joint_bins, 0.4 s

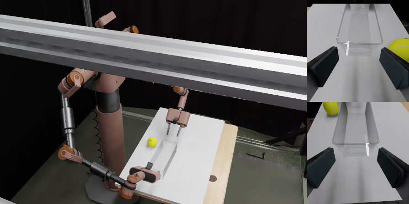R joints 135 -45 -120 -50 103 94 -97, 481 -431 101, 4 78 -62, 100 -6 0, 63. L joints -123 -96 141 -70 -61 58 52, 497 -88 102, -4 -79 -61, -100 4 0, 61. Camera 865 -1476 1328, -28 78 -56, 94 34 0

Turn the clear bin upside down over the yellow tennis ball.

126 126 127 131 127 125 125 202 128 125 128 135 129 125 131 198
